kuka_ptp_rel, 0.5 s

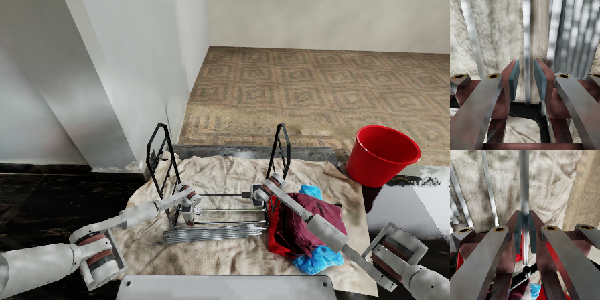R joints 136 -87 -143 -56 13 63 -45, 680 -126 158, 55 -2 -84, 84 1 55, 9. L joints -119 -98 145 -36 -18 58 45, 609 167 36, 8 0 -100, -100 -1 -8, 20. Torso joints 84. Base. Camera 113 1 1029, 71 0 -71, 0 -100 0

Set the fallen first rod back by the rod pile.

R: GRIP(5.9)
L: PTP_REL {A1 -2.43, A2 -3.16, A3 -0.12, A4 9.82, A5 -1.37, A6 -5.29, A7 1.73}
L: GRIP(0.0)
